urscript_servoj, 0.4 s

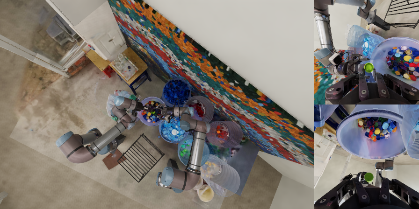R joints 101 -64 74 -65 -25 -139, 508 95 352, -41 85 -33, -85 -49 -21, 60. L joints 67 -88 111 -151 -133 -49, 511 123 361, 16 -80 -58, -12 56 -82, 29. Camera 476 56 1569, 8 4 -100, 43 -90 0
servoj([1.7625, -1.1253, 1.2883, -1.1335, -0.4297, -2.4267]) # right
rq_move(81) # right
servoj([1.1750, -1.5420, 1.9394, -2.6278, -2.3171, -0.8539]) # left
rq_move(170) # left

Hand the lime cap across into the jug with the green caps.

servoj([1.7478, -1.0921, 1.2429, -0.9657, -0.3894, -2.5755]) # right
rq_move(82) # right
servoj([1.1738, -1.5474, 1.9328, -2.6149, -2.3172, -0.8537]) # left
rq_move(255) # left
